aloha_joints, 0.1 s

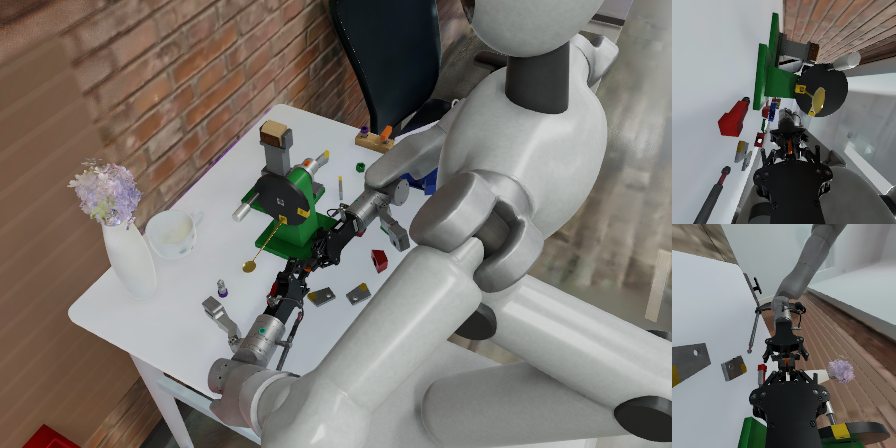R joints 27 35 -76 -84 -49 -29 -23, 309 100 90, 15 99 -3, 25 -1 97, 5. L joints -35 54 85 -72 -117 49 -56, 320 119 87, 11 -99 -2, 25 1 97, 16. Camera -76 710 983, 32 -60 -73, -88 -47 0
[-0.618, 0.950, 1.475, -1.257, -2.041, 0.852, -0.978, 0.23, 0.472, 0.604, -1.333, -1.468, -0.848, -0.497, -0.393, 0.07]

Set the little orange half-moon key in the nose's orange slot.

[-0.618, 0.957, 1.476, -1.246, -2.025, 0.863, -1.002, 0.24, 0.472, 0.604, -1.333, -1.469, -0.848, -0.497, -0.393, 0.00]
